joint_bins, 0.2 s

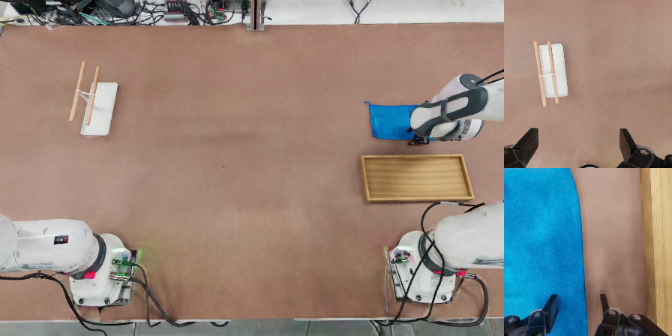R joints -5 15 -3 -150 0 165 86, 426 -584 6, 0 -1 -100, -100 6 0, 47. L joints 3 -4 -8 -90 0 86 2, 522 489 495, -2 1 -100, -10 -99 0, 84. Camera -65 31 1049, 33 0 -94, -1 -100 0

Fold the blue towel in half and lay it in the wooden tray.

128 126 128 127 128 127 128 144 128 128 128 128 128 128 128 255
